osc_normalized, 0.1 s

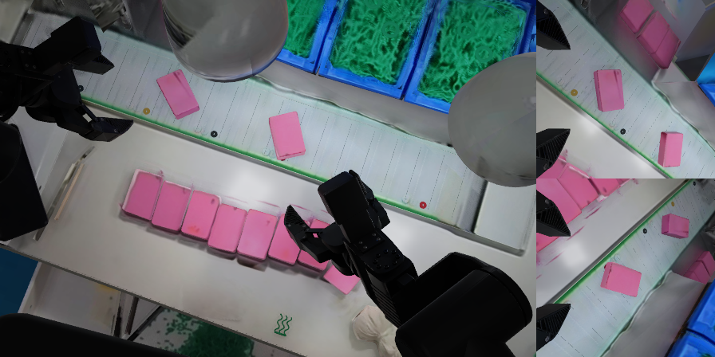R 370 -91 54, 43 49 -76, 76 -65 0, 77. L 410 231 77, 34 -41 -85, -77 -64 0, 89. Camera 173 -80 998, 20 7 -98, 33 -94 0

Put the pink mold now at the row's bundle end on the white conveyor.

[-0.063, -0.063, -0.005, 0.001, -0.008, 0.064, -0.57, 0.000, 0.000, 0.000, 0.000, 0.000, 0.000, -0.66]
